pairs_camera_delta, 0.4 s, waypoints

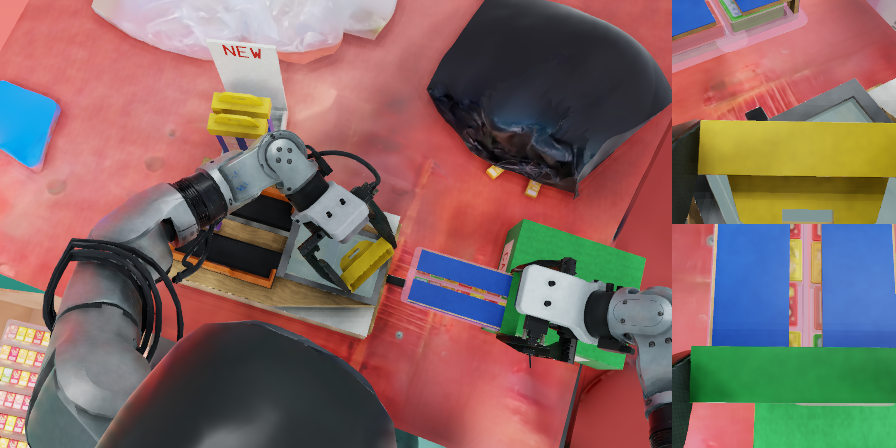R 209 95 653, -55 3 83, 30 -93 23, 73. L 38 49 683, 60 74 29, -73 66 -17, 74. Camera 788, 0 -25 -97

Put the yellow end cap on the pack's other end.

R: position x=-41 y=-40 z=-65 rotation rx=-2.5 ry=+5.9 rz=+5.8 grip=-10 | L: position x=-23 y=-50 z=-55 rotation rx=+6.8 ry=-17.1 rz=-18.7 grip=-10
